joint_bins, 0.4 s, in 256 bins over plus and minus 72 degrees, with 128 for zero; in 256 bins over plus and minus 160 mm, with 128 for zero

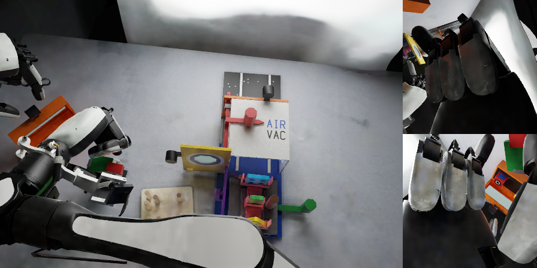R joints -12 -154 109 -74 -88 2, 337 230 117, 1 12 -99, -100 -1 -1, 36, tips 46 101 68, 49 40 74, 28 75 5, 41 72 -10, 52 72 -28. L joints 107 -64 130 6 -92 -13, 417 430 131, -42 -61 -67, 83 -56 0, 37, tips 35 -102 74, 36 -39 77, 22 -73 10, 36 -72 -4, 50 -71 -18. Camera 163 20 731, 40 9 -91, 21 -98 0

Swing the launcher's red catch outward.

125 129 127 126 129 130 86 128 128 128 128 128 128 128 128 128 128 128 128 128 128 128 128 128 128 128 128 128 116 128 128 128 128 128 128 128 128 128 128 128 128 128 128 128
